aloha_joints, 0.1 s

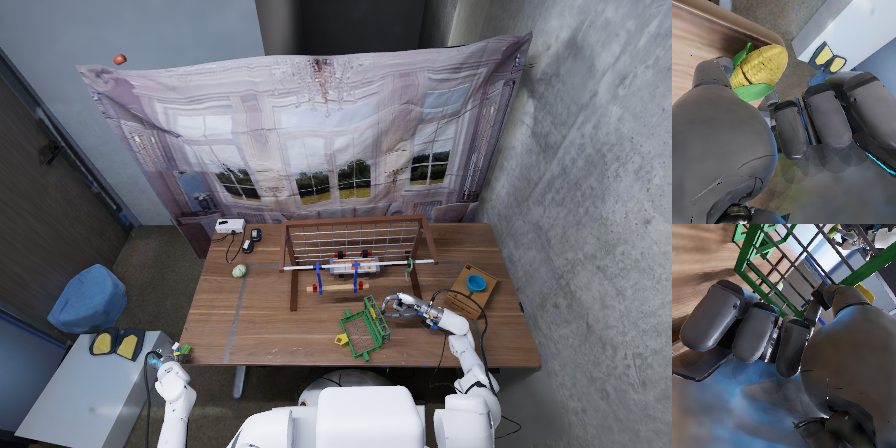R joints -36 -34 -38 -41 40 67 59, 446 -120 144, -36 88 -31, -92 -38 -2, 8, tips -44 -157 227, -45 -173 228, -17 -147 130, 6 -146 128, 25 -145 122. L joints 96 47 -26 -96 23 29 -11, 329 688 27, -1 -1 -100, 36 93 -1, 43, tips -82 140 219, -84 196 220, -37 148 124, -17 150 124, 3 154 118. Camera -89 39 1346, 63 2 -77, 0 -100 -3
[1.681, 0.822, -0.460, -1.679, 0.396, 0.510, -0.190, 0.46, -0.082, 0.140, 0.219, -0.084, 0.196, 0.220, -0.037, 0.148, 0.124, -0.017, 0.150, 0.124, 0.003, 0.154, 0.118, -0.621, -0.591, -0.665, -0.722, 0.690, 1.166, 1.026, 0.09, -0.044, -0.157, 0.227, -0.045, -0.173, 0.228, -0.017, -0.147, 0.130, 0.006, -0.146, 0.128, 0.025, -0.145, 0.122]

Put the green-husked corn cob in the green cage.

[1.748, 0.838, -0.553, -1.774, 0.390, 0.553, -0.254, 0.00, -0.082, 0.140, 0.219, -0.084, 0.196, 0.220, -0.037, 0.148, 0.124, -0.017, 0.150, 0.124, 0.003, 0.154, 0.118, -0.621, -0.591, -0.665, -0.722, 0.690, 1.166, 1.026, 0.00, -0.044, -0.157, 0.227, -0.045, -0.173, 0.228, -0.017, -0.147, 0.130, 0.006, -0.146, 0.128, 0.025, -0.145, 0.122]
